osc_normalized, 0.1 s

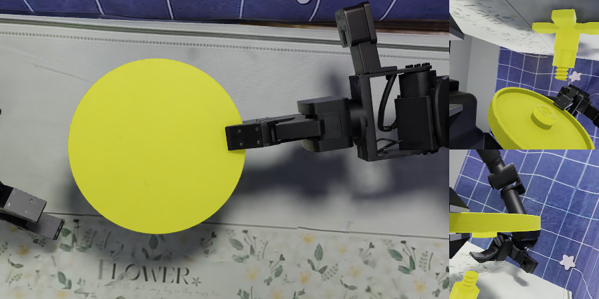R 345 9 176, -15 99 2, 36 7 -93, 21. L 262 239 101, -32 -95 6, 14 2 99, 69. Camera 155 26 840, 25 0 -97, -1 -100 0

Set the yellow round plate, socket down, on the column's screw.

[0.009, -0.013, -0.017, -0.015, 0.106, -0.039, 1.00, 0.000, 0.000, 0.000, 0.000, 0.000, 0.000, -0.31]
